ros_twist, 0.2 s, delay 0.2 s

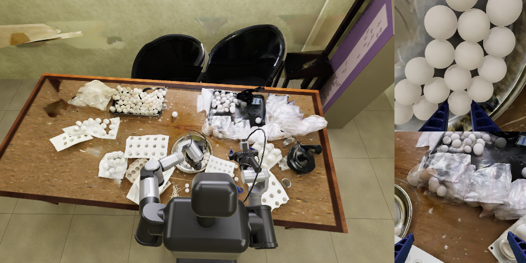R 442 -212 232, 82 13 -56, 17 -99 2, 103. L 391 75 23, 0 0 -100, -65 -76 0, 24. Camera -90 9 1426, 48 3 -88, 1 -100 -2

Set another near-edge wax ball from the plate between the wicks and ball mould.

right_twist: {linear: {x: 0.000, y: 0.000, z: 0.000}, angular: {x: 0.00, y: 0.00, z: 0.00}}
right_gripper: {position: 0.103}
left_twist: {linear: {x: 0.008, y: 0.009, z: 0.058}, angular: {x: 0.02, y: -0.01, z: 0.00}}
left_gripper: {position: 0.018}
